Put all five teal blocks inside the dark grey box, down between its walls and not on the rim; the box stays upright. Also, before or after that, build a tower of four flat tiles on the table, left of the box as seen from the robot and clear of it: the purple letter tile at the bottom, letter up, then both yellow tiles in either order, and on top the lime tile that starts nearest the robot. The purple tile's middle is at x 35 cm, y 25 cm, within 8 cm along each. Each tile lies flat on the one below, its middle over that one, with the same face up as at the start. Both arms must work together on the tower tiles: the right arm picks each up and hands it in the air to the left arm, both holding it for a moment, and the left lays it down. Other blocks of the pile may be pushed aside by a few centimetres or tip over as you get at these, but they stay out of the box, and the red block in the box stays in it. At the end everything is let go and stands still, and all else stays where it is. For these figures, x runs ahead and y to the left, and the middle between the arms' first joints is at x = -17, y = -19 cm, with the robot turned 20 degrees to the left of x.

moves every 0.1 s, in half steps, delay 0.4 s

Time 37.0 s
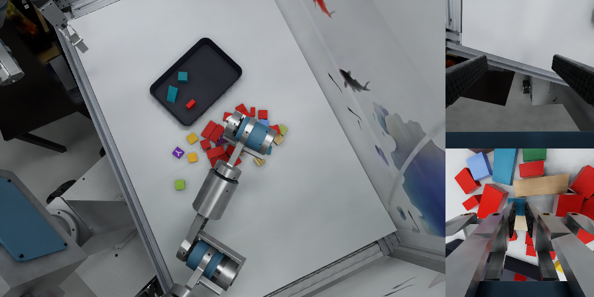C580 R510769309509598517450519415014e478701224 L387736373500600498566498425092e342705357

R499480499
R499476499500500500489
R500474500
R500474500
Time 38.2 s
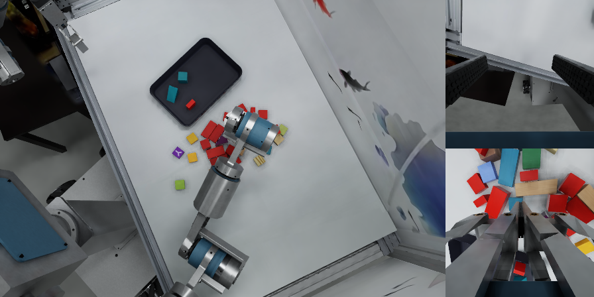C580 R510759307508599515450517415000e480698225 L387736373500600498566498425092e342705357

hold
R500500500500500500540
R500500500500500500540
R500500500500500500540
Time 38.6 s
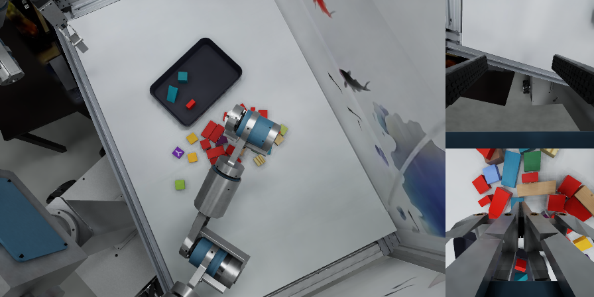C580 R510757307509598515450517415000e480697226 L387736373500600498566498425092e342705357

R500500500500500500533
R500500500500500500520
R500500500500500500510
hold
hold
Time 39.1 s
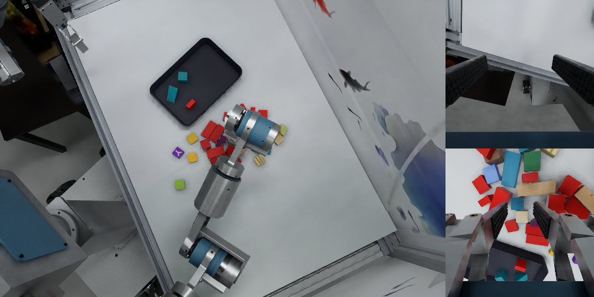C580 R510757307509598515450517415051e480697226 L387736373500600498566498425092e342705357

hold
hold
hold
hold
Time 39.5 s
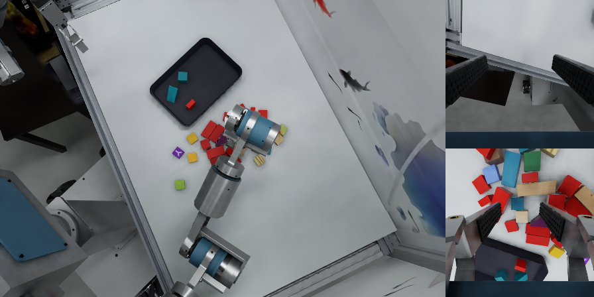C580 R510757307509598515450517415060e480697226 L387736373500600498566498425092e342705357

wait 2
R500510500500500500490
R500520503500500500490
R500524503500500500482
R500524500500500500489
R500516500500500500494
R500514500500500500493
R501516501500500500493
